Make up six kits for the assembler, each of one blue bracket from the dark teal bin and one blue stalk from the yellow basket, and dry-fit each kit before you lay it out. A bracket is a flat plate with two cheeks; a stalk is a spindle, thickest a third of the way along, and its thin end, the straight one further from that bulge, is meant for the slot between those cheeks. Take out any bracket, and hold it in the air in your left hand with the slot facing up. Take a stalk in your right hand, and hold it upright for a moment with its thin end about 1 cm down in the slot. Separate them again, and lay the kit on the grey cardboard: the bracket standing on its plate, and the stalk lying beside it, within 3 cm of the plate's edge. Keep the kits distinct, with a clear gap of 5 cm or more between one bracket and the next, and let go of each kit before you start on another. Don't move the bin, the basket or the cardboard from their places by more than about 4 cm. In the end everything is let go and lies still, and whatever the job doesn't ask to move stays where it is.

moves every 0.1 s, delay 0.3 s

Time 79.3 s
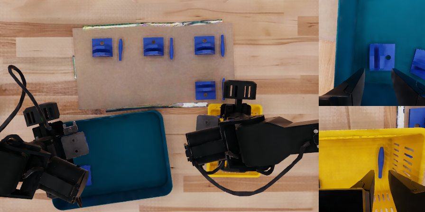C592 R536704233499599511504489599013 L449698223517598505526500403030

R498511502 L501511500
R499506501 L500505500
R500503500 L500502500
R500500500500499500487 L500501500500500500479
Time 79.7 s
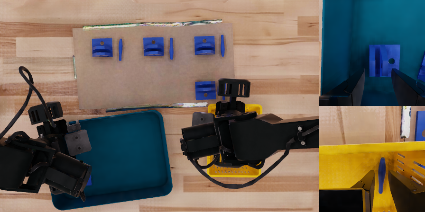C592 R535711234499599511504489599013 L449704223517598504525500403030

R500500500500499500487 L500500500500500500479
R500500500500500500494 L500500500500500500488
R500500500500500500494 L500500500500500500490
R501500500500500500494 L500500500500500500490
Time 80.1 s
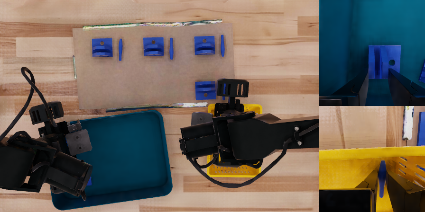C592 R535712234499599511504489599007 L449705223517598504525500403021

L500500500500500500490
hold
hold
hold
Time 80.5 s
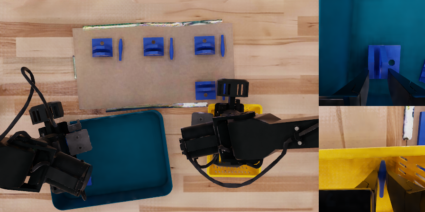C592 R535712235499599511503489599007 L449705223517598504525500403020

hold
R500493500 L500491500
R500485501 L500483500
R498463500500500502494 L507463502500501499490
R498446500500500503494 L512449504
R491437501500499513494 L533440513500505499490
R486436502500498523494 L549441519500509499490
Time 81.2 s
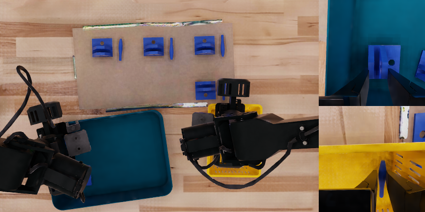C592 R534707235498599510504490599007 L450700223517598504525500403020

R479438504500497534494 L560453523501511498490
R476440505500497540494 L561467524501510499490
R473458504500497544494 L563484525501510499490
R474476504500496544494 L562494524501511499490
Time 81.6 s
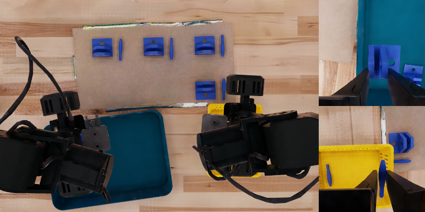C592 R530683235477597510504491599007 L464678229518598503517500401020

R474490504500496544494 L550500518501508499490
R475494505500496544494 L537499514500506499490
R476496505500496543494 L519499507500503499490
R479496504500496541494 L507500503
